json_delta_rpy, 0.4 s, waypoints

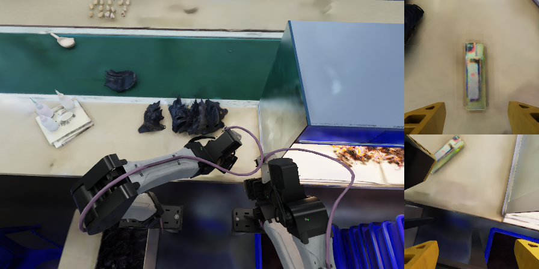R 105 -163 121, 51 13 -85, 24 -97 0, 63. L 210 -50 62, 43 -30 -85, -57 -82 0, 53. Camera -82 13 810, 44 2 -90, 4 -100 0

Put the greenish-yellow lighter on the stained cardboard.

{"right": {"grip": 0.68}, "left": {"position": {"x": 22.9, "y": -19.2, "z": -49.1}, "rotation": {"roll": 0.5, "pitch": 0.5, "yaw": -0.4}, "grip": 0.55}}
